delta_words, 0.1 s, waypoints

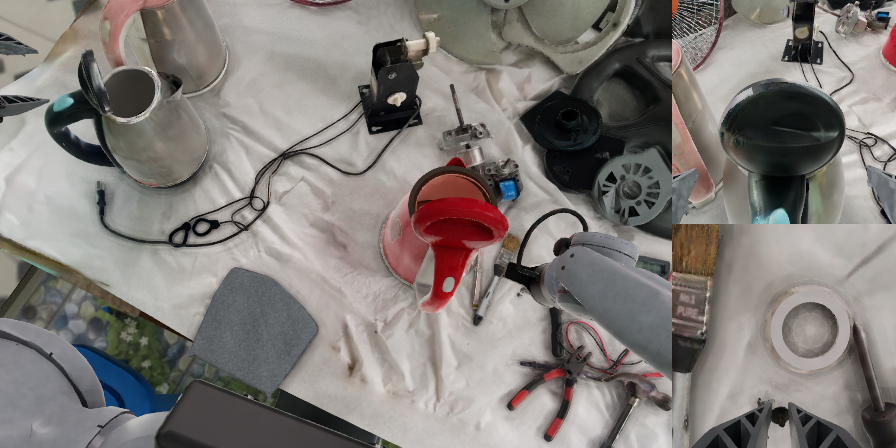R 332 904 182, 5 99 13, 94 0 -34, 7. L -415 643 424, 74 60 30, 36 2 -93, 82. Camera 942, 0 95 31, 100 0 0

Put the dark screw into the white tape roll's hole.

R right 5 up 2 away 8 tipaway 0 close 7 L right 0 tipaway 0 open 1
